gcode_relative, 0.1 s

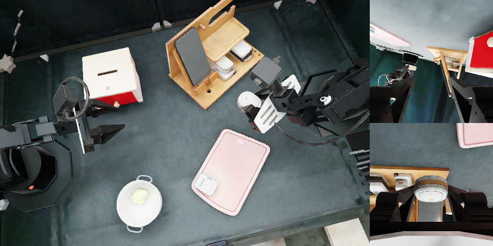R 20 -171 114, 50 38 -78, -58 81 2, 46. L 57 174 121, 13 -91 -39, 95 23 -22, 55. Camera -181 22 665, 32 -3 -95, -22 -97 -5

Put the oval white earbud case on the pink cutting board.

T1 G91 G1 X-14.2 Y3.9 Z-2.2 A-0.3 B0.2 C0.7 S36.4
